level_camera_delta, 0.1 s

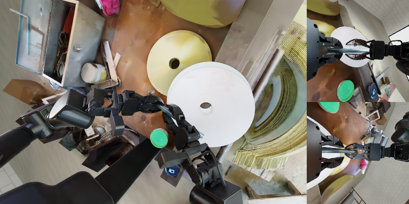R -155 505 -89, -63 46 62, 50 -38 78, 38. L -192 508 -71, 66 74 -11, -52 35 -78, 19. Camera 707, -39 91 -11, 92 40 0

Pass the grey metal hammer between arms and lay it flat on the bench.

R505489490500500500502 L493500508501499500481
